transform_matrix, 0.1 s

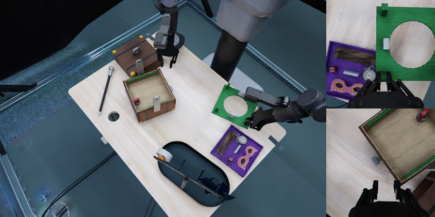R 332 -84 135, 36 31 -88, 58 -81 -5, 30. L 268 305 102, 16 -40 -90, -94 -35 -2, 11. Camera 731 332 879, -30 -33 -90, -74 67 0
right matrix: 0.730 0.583 0.356 0.332 0.495 -0.811 0.313 -0.084 0.471 -0.053 -0.881 0.135; gripper: 0.030
left matrix: 0.306 -0.938 0.164 0.268 -0.850 -0.346 -0.398 0.305 0.430 -0.018 -0.903 0.102; gripper: 0.011

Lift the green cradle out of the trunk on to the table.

right matrix: 0.777 0.498 0.385 0.354 0.418 -0.866 0.275 -0.073 0.470 -0.052 -0.881 0.138
left matrix: 0.235 -0.964 0.122 0.253 -0.876 -0.265 -0.403 0.340 0.421 -0.012 -0.907 0.088; gripper: 0.000
